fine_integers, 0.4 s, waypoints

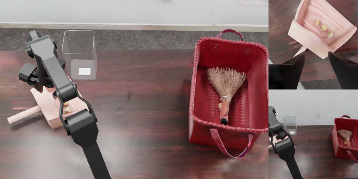R 428 110 134, 7 16 -99, -64 -75 -16, 51. Camera -287 37 1074, 55 -18 -81, -31 -95 0
42831,11001,13387,-27922,10165,-145,5113

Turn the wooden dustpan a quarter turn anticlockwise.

42937,11473,13766,-27774,10799,-196,5187
